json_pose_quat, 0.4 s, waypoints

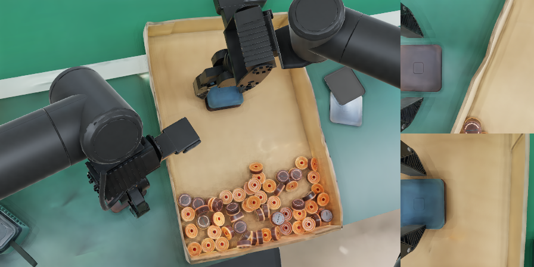R 428 0 24, 1 -1 -100, 17 -99 2, 74. L 243 201 14, 0 -1 -100, -85 -52 0, 88. Camera 146 216 859, 22 -19 -96, -5 -98 18
{"right": {"position": [0.428, 0.000, 0.024], "rotation": [0.007, 0.996, 0.084, 0.005], "gripper": 0.074}, "left": {"position": [0.243, 0.201, 0.014], "rotation": [0.003, 0.871, -0.491, 0.001], "gripper": 0.088}}

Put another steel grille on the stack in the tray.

{"right": {"position": [0.428, 0.001, 0.018], "rotation": [0.001, 0.996, 0.085, 0.001], "gripper": 0.062}, "left": {"position": [0.241, 0.201, 0.001], "rotation": [0.005, 0.873, -0.488, -0.004], "gripper": 0.077}}
